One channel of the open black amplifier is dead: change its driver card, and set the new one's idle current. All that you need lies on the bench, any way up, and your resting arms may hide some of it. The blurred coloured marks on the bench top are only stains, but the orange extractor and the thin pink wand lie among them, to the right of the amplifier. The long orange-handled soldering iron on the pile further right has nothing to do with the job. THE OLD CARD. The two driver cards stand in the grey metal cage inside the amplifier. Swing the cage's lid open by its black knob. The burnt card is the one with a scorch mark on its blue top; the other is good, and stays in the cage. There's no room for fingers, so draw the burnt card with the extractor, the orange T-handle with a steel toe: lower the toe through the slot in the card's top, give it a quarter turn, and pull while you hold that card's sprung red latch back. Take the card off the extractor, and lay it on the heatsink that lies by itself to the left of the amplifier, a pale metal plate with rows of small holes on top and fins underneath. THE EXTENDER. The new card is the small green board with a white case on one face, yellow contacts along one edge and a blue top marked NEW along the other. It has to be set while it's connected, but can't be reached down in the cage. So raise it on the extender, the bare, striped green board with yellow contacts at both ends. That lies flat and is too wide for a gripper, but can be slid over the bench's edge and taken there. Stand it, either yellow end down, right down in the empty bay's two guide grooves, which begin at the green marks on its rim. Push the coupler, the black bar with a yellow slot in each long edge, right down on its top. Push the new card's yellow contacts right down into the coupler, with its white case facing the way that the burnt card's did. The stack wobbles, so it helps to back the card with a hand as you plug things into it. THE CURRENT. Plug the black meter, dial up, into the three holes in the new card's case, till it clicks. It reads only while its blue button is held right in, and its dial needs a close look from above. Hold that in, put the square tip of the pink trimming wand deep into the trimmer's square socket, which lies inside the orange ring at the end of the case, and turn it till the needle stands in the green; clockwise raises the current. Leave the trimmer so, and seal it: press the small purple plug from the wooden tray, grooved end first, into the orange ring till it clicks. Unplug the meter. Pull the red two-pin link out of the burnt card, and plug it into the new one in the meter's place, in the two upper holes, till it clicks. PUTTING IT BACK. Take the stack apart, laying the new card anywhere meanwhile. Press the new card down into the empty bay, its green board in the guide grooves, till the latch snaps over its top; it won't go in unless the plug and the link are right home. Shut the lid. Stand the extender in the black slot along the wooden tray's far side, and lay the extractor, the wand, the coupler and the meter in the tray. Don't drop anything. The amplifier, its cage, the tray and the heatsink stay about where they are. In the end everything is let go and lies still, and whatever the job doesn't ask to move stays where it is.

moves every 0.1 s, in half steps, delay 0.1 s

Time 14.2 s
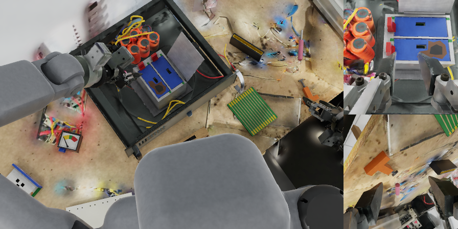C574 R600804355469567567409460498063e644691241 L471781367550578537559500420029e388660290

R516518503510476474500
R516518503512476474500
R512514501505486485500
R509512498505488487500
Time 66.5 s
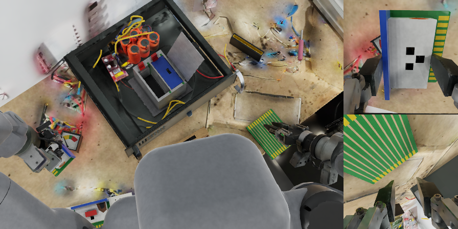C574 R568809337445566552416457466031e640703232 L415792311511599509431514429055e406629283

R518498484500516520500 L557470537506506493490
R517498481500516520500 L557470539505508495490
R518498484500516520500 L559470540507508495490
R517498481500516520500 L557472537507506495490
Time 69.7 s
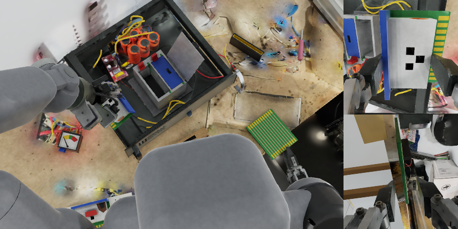C574 R583821321469500595500400500031e603740208 L457772339528594520425534444055e414623282

R491500512e507500506
R491500512
R490500510
R491500512
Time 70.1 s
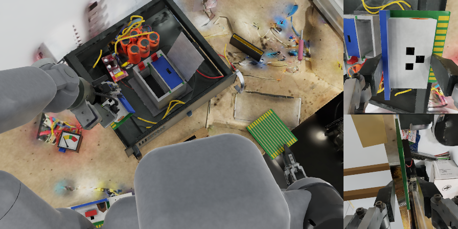C574 R581821323469500595500400500031e603741208 L457772339528594520425534444055e414623282

R496500509
R499500506
hold
hold
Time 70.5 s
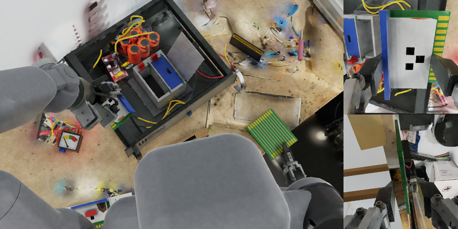C574 R580821324469500595500400500031e603741209 L457772339528594520425534444055e414623282

hold
R500500502498500500469
R500500500498500500469
R500498498500500498479
hold
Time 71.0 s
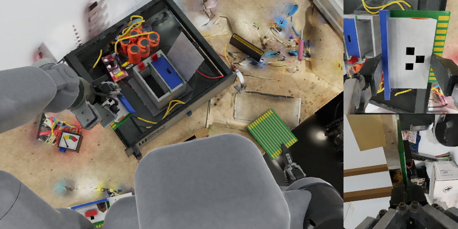C574 R580821325469500595500400500005e604741209 L457772339528594520425534444055e414623282

hold
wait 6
R500470500
R498442500
R481418512499492494496
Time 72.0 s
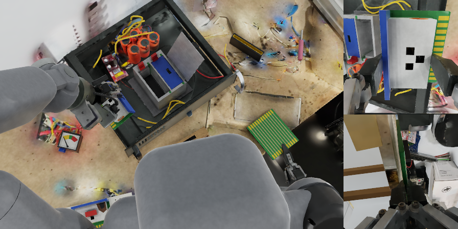C574 R580818324469501595499400500005e605738207 L457772339528594520425534444055e414623282

R465408527501482488496
R450398540502474482496
R441402544500472480496
R437400545502470480496
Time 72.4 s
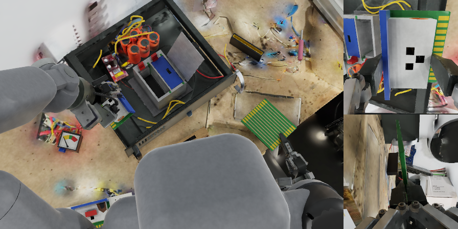C574 R573801330458506591489401501005e613726205 L457772339528594520425534444055e414623282

R435400545502470480496
R437402545501470478496e570434546
R433400542503470478496e568434554
R433400542502470480496
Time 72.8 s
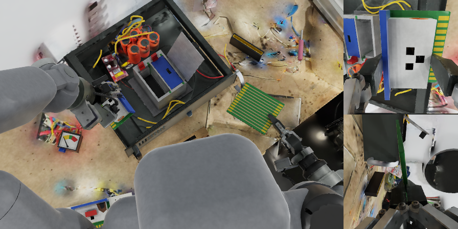C574 R561783339443514581474404498005e625714212 L457771339528594520425534444055e414623282

R433402542500470480496
R435400545501468478496
R435398545503468478496
R435400543505470479496
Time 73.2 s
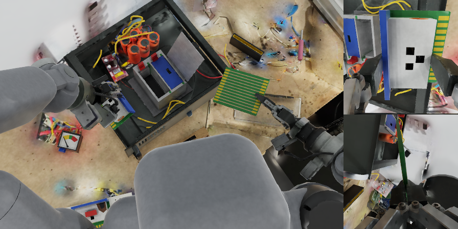C574 R549766347430524567460408492005e636705224 L457771339528594520425534444055e414623282

R435400543503470478496
R433406542503468476496
R431408544508468475496
R432430538506472473496
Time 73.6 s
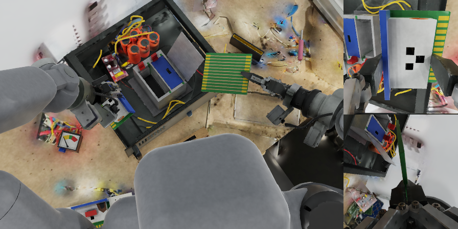C574 R537749356423537552449416483005e643701241 L457771339528594520425534444055e414623282

R433448532507476471496
R455468517506484481496
R454482512507484479496
R447494515505482470496
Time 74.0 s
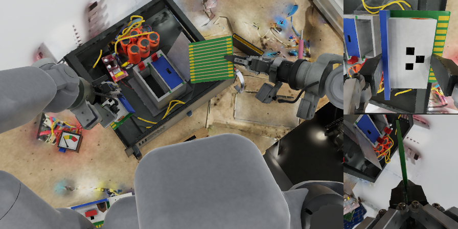C574 R526741361423549542438426473005e646696264 L457771339528594520425534444055e414623282

R431494515507480467496
R433502514508482465496
R435514508506482464496
R437516508508482465496
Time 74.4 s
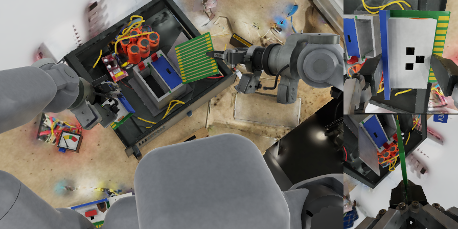C574 R515742363432565535426443464005e642685288 L457771339528594520425534444055e414623282

R439524507508484465496
R437526506508484465496
R438530504508484463496
R437528506510486463496e391446611
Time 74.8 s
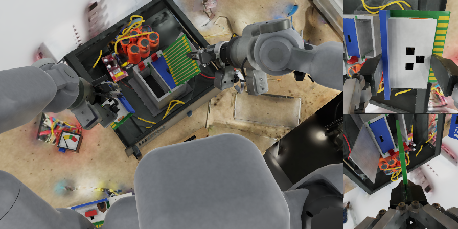C574 R503748365447579532419465453005e628671313 L457771339528594520425534444055e414623282

R437528506510486463496e381452601
R436530504508484465496
R444534504507486469496
R456532505505490477496
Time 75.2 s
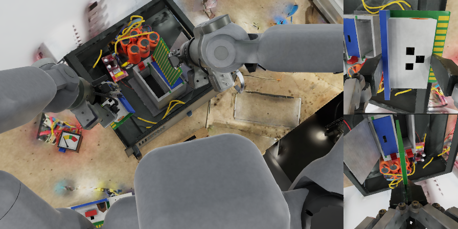C574 R491754366465588533418488444005e605661331 L457771339528594520425534444055e414623282

R469530503502494480496
R481520502501496486496
R492520500501498494496
R502524502
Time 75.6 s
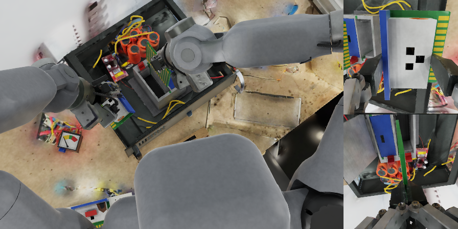C574 R485759366473590534420499440005e591658339 L457771339528594520425534444055e414623282

R504524501
R500520498
R500516500500500498496
R502516500
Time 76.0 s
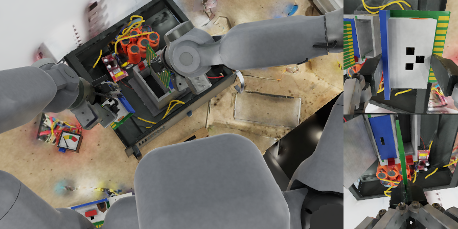C574 R485762366474590534420499440005e590660340 L457771339528594520425534444055e414623282

R502516500
R502516500
R502510498
R502504500
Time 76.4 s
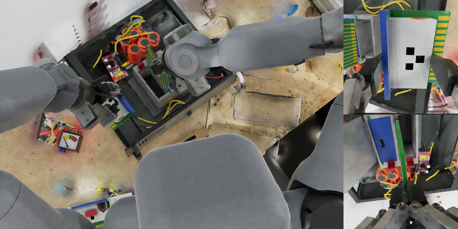C574 R485765366474590534420499440005e589661340 L457771339528594520425534444055e414623282

hold
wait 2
R502506500500498498496
R502512502
R502516502498500498496
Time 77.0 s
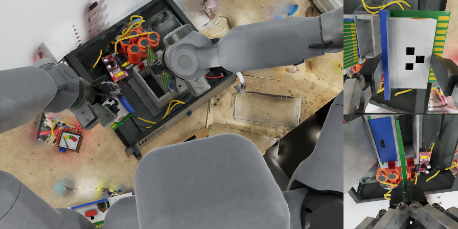C574 R485766367474590534420500440005e588661341 L457771339528594520424534444055e414623282

R502516502
R500510500
R500510498
R500512500
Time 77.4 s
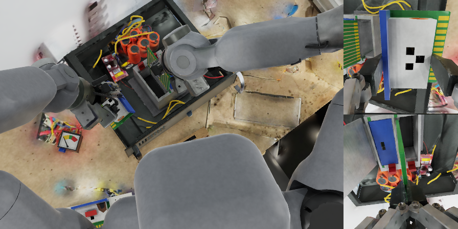C574 R485768367475591533420500440005e587662341 L457771339528594520424534444055e414623282

R502510500
R503510497
R503510497
R503508495
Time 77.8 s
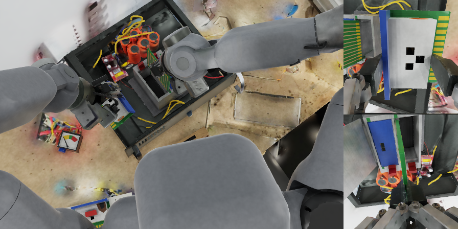C574 R485770367475591534420500440005e587663342 L457771339528594520424534444055e414623282

R503510497498500498496
R502512500
R502510500
R499508504495500495496
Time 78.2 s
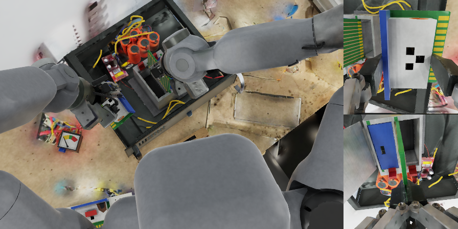C574 R485772367476591533420500440005e586664342 L457771339528594520424534444055e414623282

R497508505493500494496
R496508507491500494496
R496506507493500494496
R497504503
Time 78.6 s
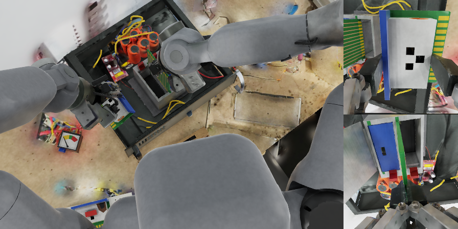C574 R485773368479593529420501440005e584664343 L457771339528594520424534444055e414623282

hold
hold
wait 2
R500514502
R499530504497500497496
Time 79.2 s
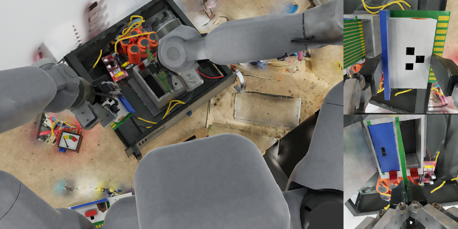C574 R484774368480594528420501440005e582664344 L457771339528594520424534444055e414623282

R500544502
R500546500
R502536498
R502530498
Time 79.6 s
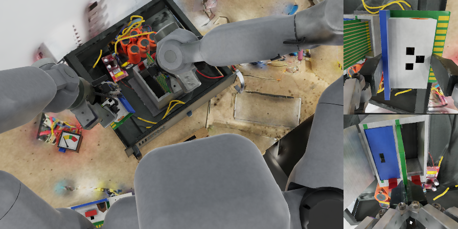C574 R484781369481594527420501440005e580668345 L457771339528594520424534444055e414623282

R502526500
R502524498
R502520498
R500518498
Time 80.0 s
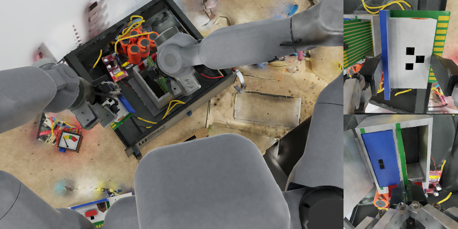C574 R484785369481594527420501440005e579670346 L457771339528594520424534444055e414623282

R500514498
R502512498
R502514498
R502516498
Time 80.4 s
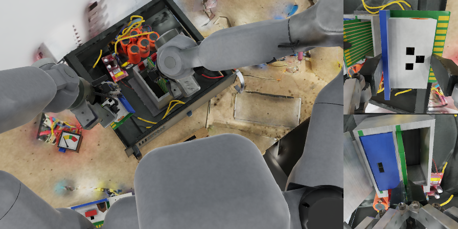C574 R484788369481594527420501440005e578672346 L457771339528594520424534444055e414623282

R502510498
R502506498
R500504498
R500502498
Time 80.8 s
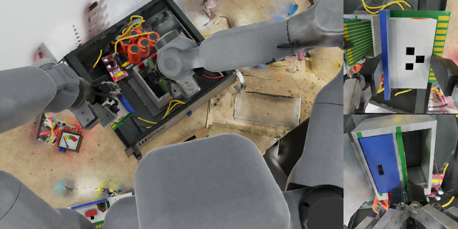C574 R484789369481594527420501440005e578672347 L457771339528594520424534444055e414623282

R500502500500500500540
R500502500500500500540
R506480493500500500535
R509456486500500500516
R530434494502498500505
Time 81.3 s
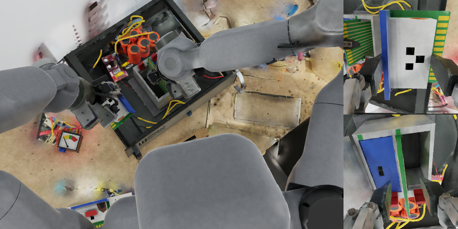C574 R485787367481595526420501440043e579671346 L457771339528594520424534444055e414623282

R548430507
R562442516
R563454520504500501500
R567462521
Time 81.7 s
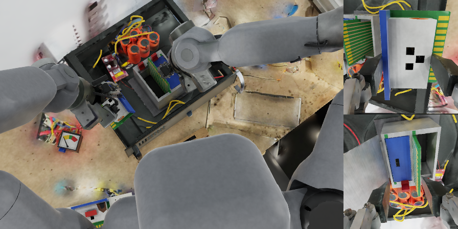C574 R494776368481594527421502439045e590665341 L457771339528594520424534444055e414623282

R543476512504500501500
R542478514e537478471
R554476514502498500500e547474463
R572468526504498499500
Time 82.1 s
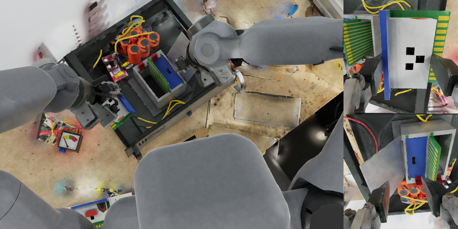C574 R504771371480594529421502438045e600662335 L457771339528594520424534444055e414623282

R546480516
R543492518502498500500
R554498522502494500500e540490466
R574500529500496502500e547486455
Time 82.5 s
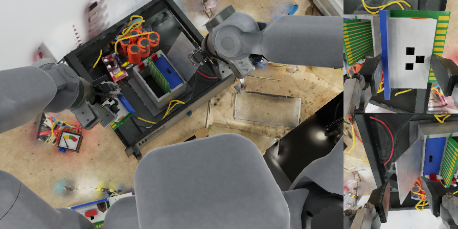C574 R514767375479593530423504436045e609660329 L457771339528594520424534444055e414623282

R549498521
R546512525500500500500
R549524527500494500500
R567536531498494500500e517494481
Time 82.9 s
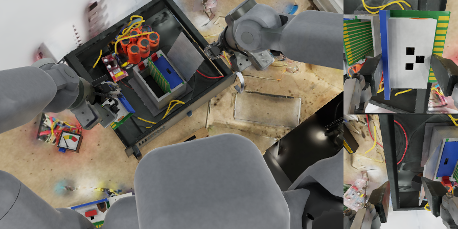C574 R523768380478593530426504433045e615659324 L457771339528594520424534444055e414623282

R543524518e496472489
R540526523500498498500
R539538529500492500500
R553554530498492500500e490496508
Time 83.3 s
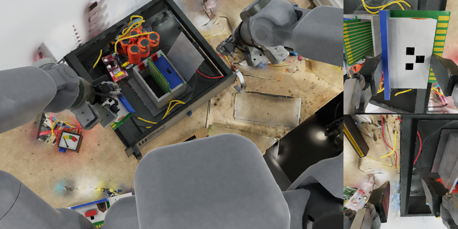C574 R531774385476593528429503429045e616658322 L457771339528594520424534444055e414623282

R537538518e480478508
R539534519499496496500
R539540527498492500500
R550554532496492499500
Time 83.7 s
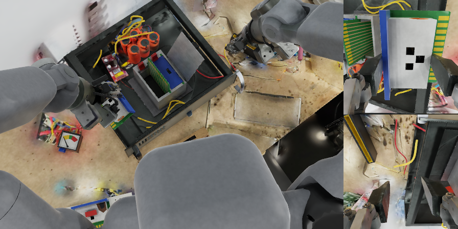C574 R538782390475593526433503426045e614657323 L457771339528594520424534444055e414623282

R537538518e478494516
R534536520498498500500e473492519
R539542525498492498500
R550550532498492498500
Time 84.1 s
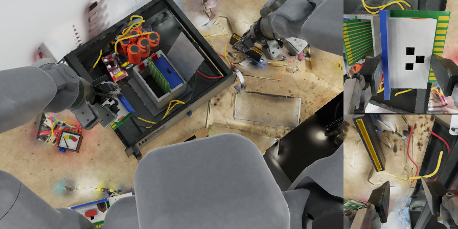C574 R545790394473593524437501423045e611658326 L457771339528594520424534444055e414623282

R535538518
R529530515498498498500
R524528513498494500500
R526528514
